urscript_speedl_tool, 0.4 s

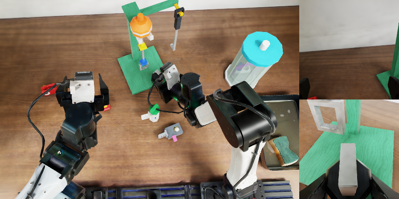R 22 833 408, -62 40 68, 75 3 66, 44. L -191 617 302, -17 19 97, 98 16 15, 87. Camera 890, -1 93 36, 100 1 0

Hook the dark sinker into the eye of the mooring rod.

speedl(in_tool([0.001, -0.020, 0.017, 0.01, 0.01, 0.00]), a=5) # right
rq_move(255) # right
speedl(in_tool([0.000, 0.000, 0.000, 0.00, 0.00, 0.00]), a=5) # left
rq_move(18) # left
